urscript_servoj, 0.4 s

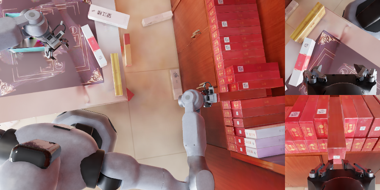R joints -32 5 -15 97 129 4 69, 429 -683 396, 24 -66 -71, -94 -35 0, 22. L joints -34 -40 79 -94 -18 10 70, 449 172 360, -11 -19 -98, -87 50 0, 85. Camera 193 -145 1573, 13 -12 -98, 24 -96 15
servoj([-0.5509, 0.0928, -0.2546, 1.7000, 2.2494, 0.0716, 1.2124]) # right
rq_move(191) # right
servoj([-0.5968, -0.7048, 1.3806, -1.6407, -0.3079, 0.1707, 1.2156]) # left
rq_move(12) # left

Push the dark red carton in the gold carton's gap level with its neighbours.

servoj([-0.5481, 0.0965, -0.2536, 1.6834, 2.2465, 0.0630, 1.2018]) # right
